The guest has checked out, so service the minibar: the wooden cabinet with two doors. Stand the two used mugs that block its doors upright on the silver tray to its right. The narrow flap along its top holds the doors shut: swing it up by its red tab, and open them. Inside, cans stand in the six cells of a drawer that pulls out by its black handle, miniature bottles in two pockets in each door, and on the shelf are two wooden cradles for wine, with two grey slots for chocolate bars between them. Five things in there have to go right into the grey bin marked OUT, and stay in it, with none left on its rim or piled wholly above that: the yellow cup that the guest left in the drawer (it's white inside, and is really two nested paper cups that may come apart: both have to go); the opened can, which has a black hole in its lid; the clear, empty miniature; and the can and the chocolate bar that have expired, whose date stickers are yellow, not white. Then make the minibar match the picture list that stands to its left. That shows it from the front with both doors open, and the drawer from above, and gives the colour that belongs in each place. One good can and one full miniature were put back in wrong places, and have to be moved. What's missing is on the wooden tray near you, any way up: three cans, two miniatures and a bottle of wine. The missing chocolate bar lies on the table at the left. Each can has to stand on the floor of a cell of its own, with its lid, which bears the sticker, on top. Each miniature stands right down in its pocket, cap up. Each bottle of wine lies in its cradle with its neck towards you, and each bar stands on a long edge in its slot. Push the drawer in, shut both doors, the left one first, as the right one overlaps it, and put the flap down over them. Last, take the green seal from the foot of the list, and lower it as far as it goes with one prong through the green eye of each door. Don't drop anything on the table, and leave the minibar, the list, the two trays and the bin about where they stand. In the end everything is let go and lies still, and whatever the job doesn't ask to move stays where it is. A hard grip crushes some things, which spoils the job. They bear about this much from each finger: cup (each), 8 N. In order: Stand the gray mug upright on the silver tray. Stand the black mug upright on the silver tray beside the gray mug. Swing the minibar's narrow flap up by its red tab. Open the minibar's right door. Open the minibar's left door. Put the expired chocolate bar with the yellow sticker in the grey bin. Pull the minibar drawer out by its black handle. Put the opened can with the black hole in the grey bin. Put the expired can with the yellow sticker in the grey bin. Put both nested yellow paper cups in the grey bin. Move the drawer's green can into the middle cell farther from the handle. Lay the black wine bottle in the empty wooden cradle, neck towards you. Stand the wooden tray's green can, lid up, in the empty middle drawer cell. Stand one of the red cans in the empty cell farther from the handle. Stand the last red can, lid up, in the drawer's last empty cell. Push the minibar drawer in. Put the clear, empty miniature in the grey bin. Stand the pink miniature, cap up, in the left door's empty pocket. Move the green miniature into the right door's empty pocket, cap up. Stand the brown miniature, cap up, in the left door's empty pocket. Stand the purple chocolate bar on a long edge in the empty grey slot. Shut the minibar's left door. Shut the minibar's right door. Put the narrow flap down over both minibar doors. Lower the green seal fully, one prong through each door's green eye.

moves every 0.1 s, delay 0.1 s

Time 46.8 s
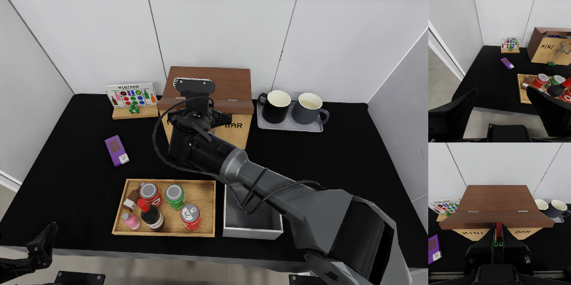C555 R494601356505554584600498496010 L409608280494551586600497508099

R502471541506498500500
R501481532504498500500
R501489528503499499500
R501494525
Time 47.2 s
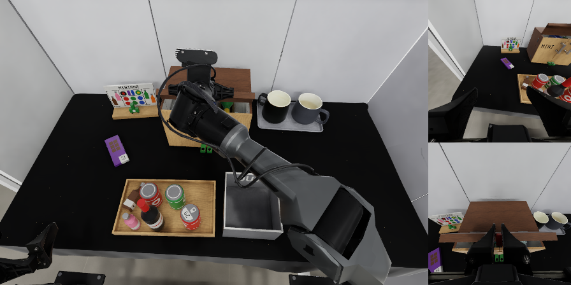C555 R494592367504550587600499496009 L409608280494551586600497508099

R501497523
R501499520
R500500516
R500502514
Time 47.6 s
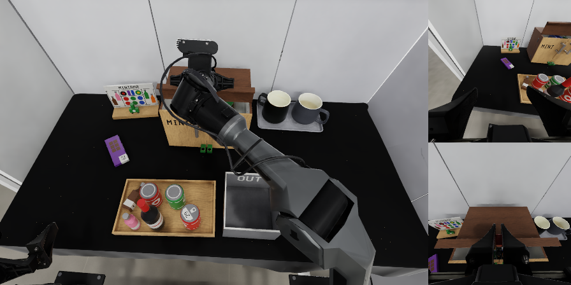C555 R495591373504549587600498496009 L409608280494551586600497508099

R500503512
R500504512
R500505512
R500505511
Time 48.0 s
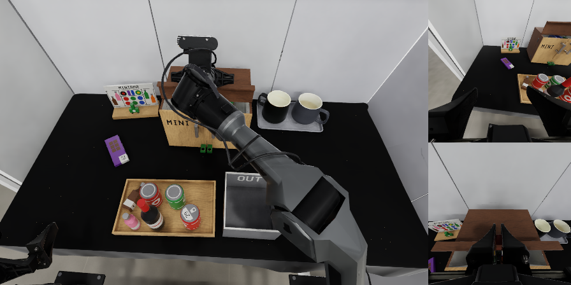C555 R495590376504548588600497497008 L409608280494551586600497508099

R500505508500499501509
R499505506
R499505504
R500505502
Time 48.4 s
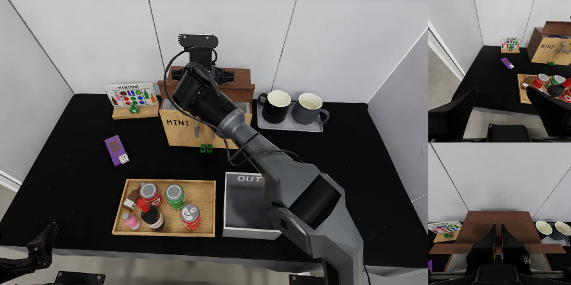C555 R495590378503547588600498498008 L409608280494551586600497508099

R500505502
R500505502499500501516
R500505501499500501516
R500504500499500501509
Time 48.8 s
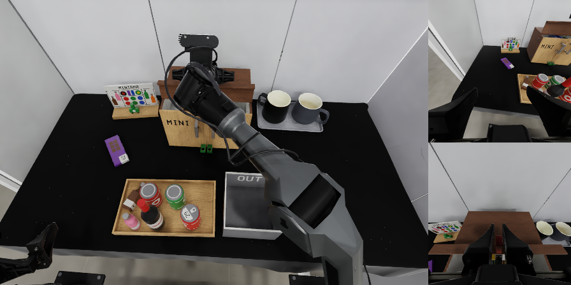C555 R495591379503547588600498498018 L409608280494551586600497508099

hold
hold
R500498499
R500498499
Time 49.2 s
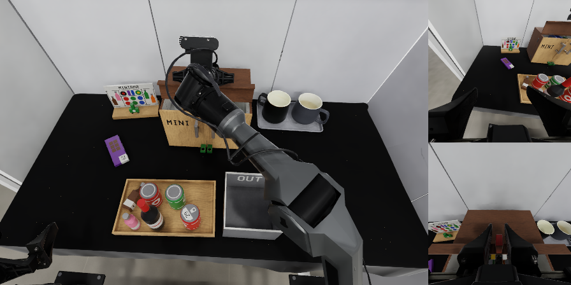C555 R495592379502548588600499498023 L409608280494551586600497508099

R500498500
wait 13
R499494487
R499488475
R496484464499498499500
